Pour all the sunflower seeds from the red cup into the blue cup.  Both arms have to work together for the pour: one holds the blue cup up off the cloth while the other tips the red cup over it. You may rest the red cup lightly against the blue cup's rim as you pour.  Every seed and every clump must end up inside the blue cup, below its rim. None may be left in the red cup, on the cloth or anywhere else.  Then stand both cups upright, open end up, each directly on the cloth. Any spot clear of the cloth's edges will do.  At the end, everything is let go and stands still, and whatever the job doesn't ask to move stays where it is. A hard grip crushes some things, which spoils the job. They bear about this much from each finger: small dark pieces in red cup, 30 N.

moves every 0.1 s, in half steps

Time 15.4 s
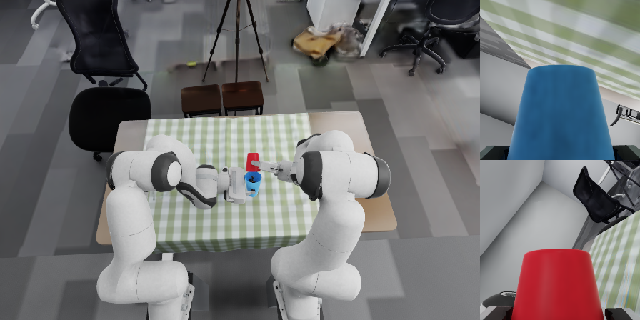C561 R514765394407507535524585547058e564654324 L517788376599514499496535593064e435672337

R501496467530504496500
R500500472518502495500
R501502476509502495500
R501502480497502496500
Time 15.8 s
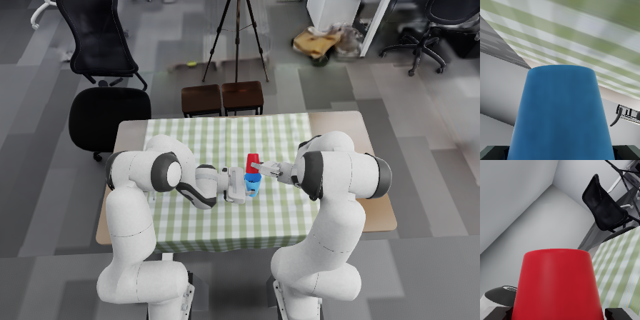C561 R514764393407504536525580554058e565654324 L516787376599515499495535593064e435671337

R501502482489502495500
R502498486475502495500
R501494490459504496500
R501490492449504495500
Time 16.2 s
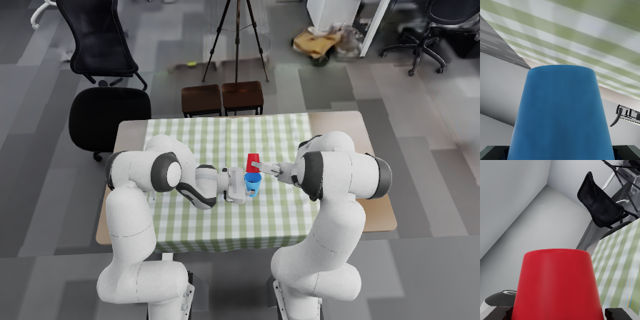C561 R515764394407506536523586546058e564653323 L516787376599515499495535594064e435671337

R499486494445502494500
R497482494445502494500 L500504500
R495482495444502492500 L500506500
R495484495444502492500 L500506500
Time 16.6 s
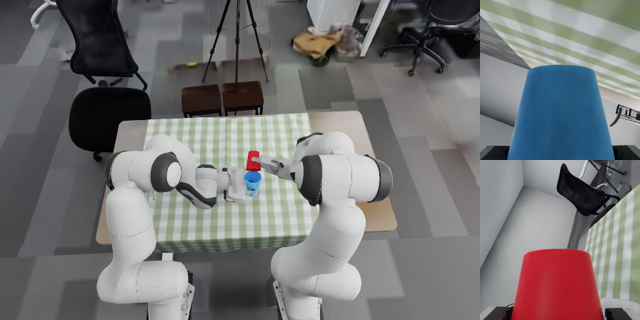C561 R515763395407513535522594525058e563651320 L516787376599515499495535594064e435671337

R497484496442504492500 L500504500
R498486498443504494500 L502504500
R498486498443506494500 L502504500
R500488498445506494500 L502504500
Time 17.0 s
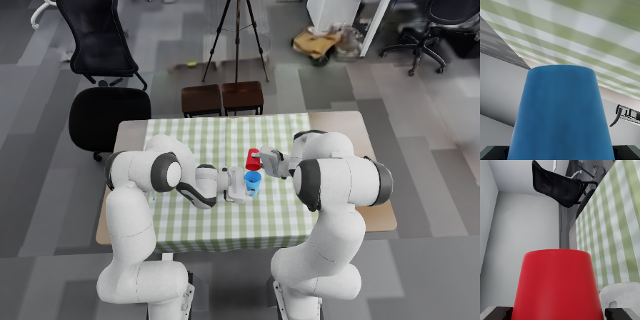C561 R515761396408521532521598495058e561648316 L516787376599515499495535594064e435671337

R500490498445508494500 L502504500
R499492496445510496500 L502504500
R499492496443510496500 L502504500
R497494494443510498500 L502504500
